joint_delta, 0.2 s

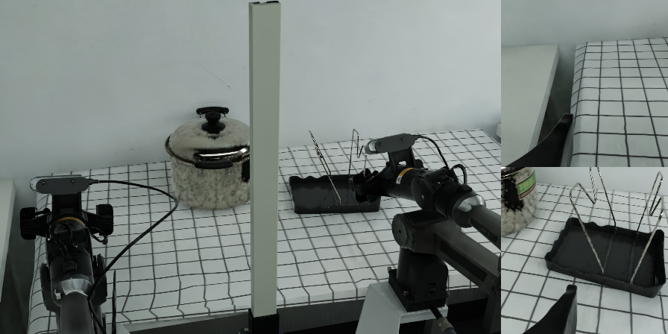R joints 7 11 0 -7 18 4, 181 -287 156, 91 6 -42, 9 -99 7, 97. L joints 4 -2 1 0 22 4, 176 309 167, 95 6 -30, 3 -99 -11, 100. Camera -843 211 793, 85 -20 -48, -23 -97 0

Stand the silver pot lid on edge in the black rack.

R541672456510343497495
